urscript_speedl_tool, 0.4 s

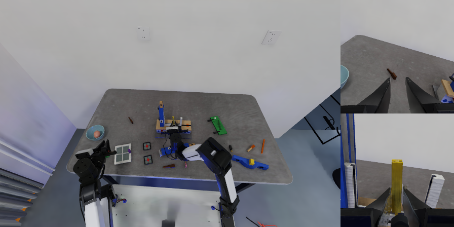R 33 750 544, -5 6 100, 99 -9 5, 11. L -321 653 344, -1 18 98, 96 -28 6, 19. Camera 890, 1 77 64, 100 -1 0

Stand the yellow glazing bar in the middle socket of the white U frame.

speedl(in_tool([-0.015, -0.019, 0.021, -0.11, 0.08, 0.11]), a=5) # right
rq_move(255) # right
speedl(in_tool([0.000, 0.000, 0.000, 0.00, 0.00, 0.00]), a=5) # left
rq_move(200) # left
